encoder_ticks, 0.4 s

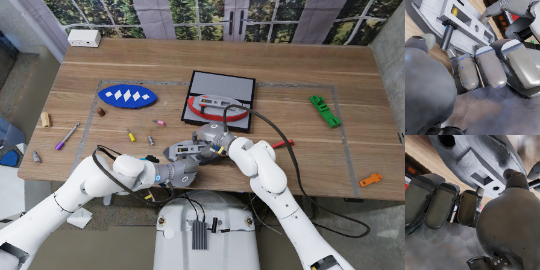R joints -58 -21 -27 -120 -59 -4 49, 433 18 61, -15 22 -96, -99 -11 12, 40, tips -70 -139 228, -68 -190 229, -31 -144 132, -12 -150 120, 3 -158 114. L joints 50 53 30 -134 112 -59 -2, 382 84 49, 72 15 -68, 7 -99 -15, 20, tips -65 149 220, -63 178 220, -29 146 128, -12 151 120, 5 160 111. Camera 121 -9 855, 42 1 -91, 0 -100 -2
1388,1808,1745,684,1371,2005,2610,40,-70,-139,228,-68,-190,229,-31,-144,132,-12,-150,120,3,-158,114,2614,2646,2391,522,3326,1375,2030,20,-65,149,220,-63,178,220,-29,146,128,-12,151,120,5,160,111

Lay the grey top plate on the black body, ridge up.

1396,1807,1755,652,1377,1993,2648,42,-70,-139,228,-68,-190,229,-31,-144,132,-12,-150,120,3,-158,114,2707,2713,2305,459,3277,1434,2020,22,-64,150,220,-63,178,220,-29,146,128,-12,151,121,5,160,111
